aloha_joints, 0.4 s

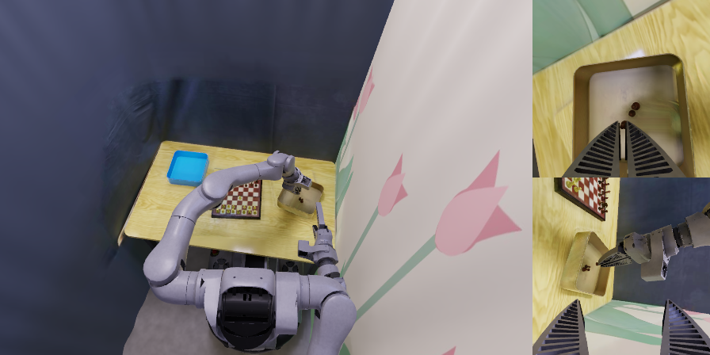R joints -152 16 14 -164 -81 21 25, 369 -254 213, 94 2 -34, 34 2 94, 119. L joints -4 -7 110 -54 -31 26 -49, 574 -202 66, 17 -29 -94, -86 42 -28, 8. Camera -187 -29 1333, 55 -1 -83, 2 -100 3
[-0.064, -0.124, 1.912, -0.948, -0.536, 0.454, -0.853, 0.06, -2.654, 0.286, 0.252, -2.859, -1.419, 0.373, 0.439, 0.99]

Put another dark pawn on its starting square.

[-0.134, 0.023, 1.884, -1.149, -0.609, 0.596, -0.827, 0.00, -2.654, 0.286, 0.252, -2.859, -1.419, 0.373, 0.439, 0.99]
